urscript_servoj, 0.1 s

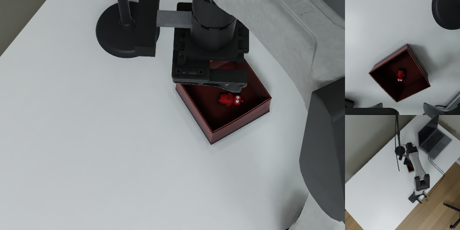R joints -33 102 85 -74 0 -61, 229 -197 126, -1 1 -100, 46 -89 -2, 74. Camera 149 127 758, 18 -30 -94, -86 -51 0
servoj([-0.5824, 1.7728, 1.4839, -1.2975, -0.0002, -1.0638])
rq_move(0)

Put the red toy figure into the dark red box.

halt
